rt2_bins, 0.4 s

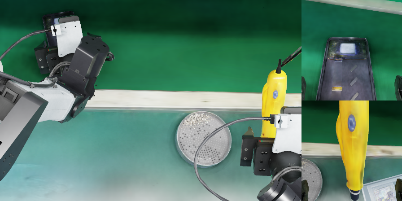R 194 -344 175, 77 -22 -60, -8 -97 24, 98. L 452 69 45, 85 19 -48, 23 -97 4, 98. Camera -6 12 865, 35 -15 -92, -4 -99 15

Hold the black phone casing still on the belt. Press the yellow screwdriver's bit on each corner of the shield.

0 140 119 111 126 126 129 0 129 128 121 129 129 128 0
